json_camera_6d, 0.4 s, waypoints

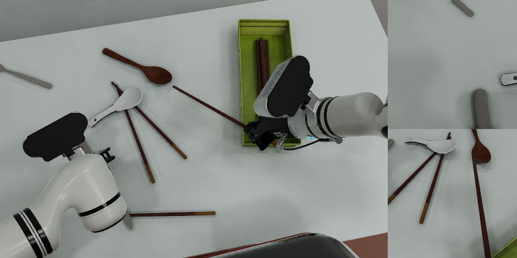R 109 0 751, -42 8 90, 54 -78 32, 6. L -208 63 803, -27 -6 96, 84 -50 20, 15. Camera 781, 0 -38 -92
{"right": {"position": [0.109, 0.000, 0.751], "rotation": [-0.730, -0.621, -0.286, 0.537, -0.780, 0.321], "gripper": 0.006}, "left": {"position": [-0.208, 0.063, 0.803], "rotation": [-0.468, -0.864, -0.188, 0.842, -0.500, 0.203], "gripper": 0.015}}

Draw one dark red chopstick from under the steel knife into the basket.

{"right": {"position": [0.126, -0.020, 0.760], "rotation": [-0.558, -0.802, -0.211, 0.764, -0.596, 0.245], "gripper": 0.000}, "left": {"position": [-0.208, 0.063, 0.803], "rotation": [-0.468, -0.864, -0.188, 0.842, -0.500, 0.203], "gripper": 0.000}}
